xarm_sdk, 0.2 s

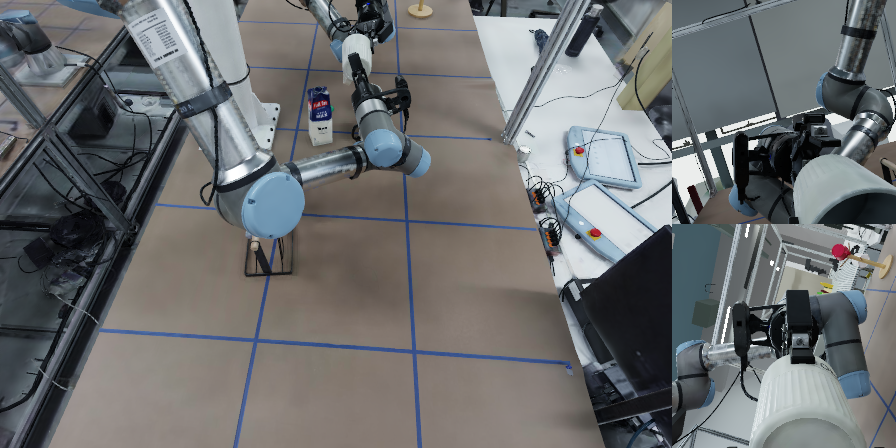R 416 -188 370, -23 97 2, 28 8 -96, 87. L 452 -108 385, 1 -99 -10, -96 2 -27, 5. Camera 413 -1071 916, -3 57 -82, 100 6 0
right.set_servo_cartesian([416.2, -188.1, 370.2, -89.1, -16.9, 12.9])
right.set_gripper_position(848)
left.set_servo_cartesian([452.1, -108.4, 384.6, -110.6, -73.0, -159.5])
left.set_gripper_position(48)

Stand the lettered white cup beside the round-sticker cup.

right.set_servo_cartesian([417.3, -211.7, 367.1, -89.2, -16.7, 12.9])
right.set_gripper_position(850)
left.set_servo_cartesian([452.1, -108.4, 384.5, -110.6, -73.0, -159.4])
left.set_gripper_position(0)
